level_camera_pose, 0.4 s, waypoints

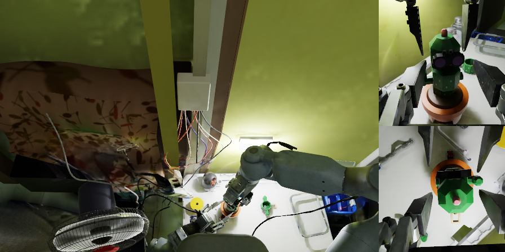R 176 1161 336, -11 99 -10, -71 -1 70, 57. L 147 1167 308, 81 15 57, 57 0 -82, 54. Camera 1300, 0 87 49, 100 0 0
R544790334489599490429499570057 L537792327581515557557500418054

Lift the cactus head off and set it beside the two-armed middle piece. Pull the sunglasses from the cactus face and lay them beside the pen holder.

R544792334490599490429499570056 L538792328581515557557500418054
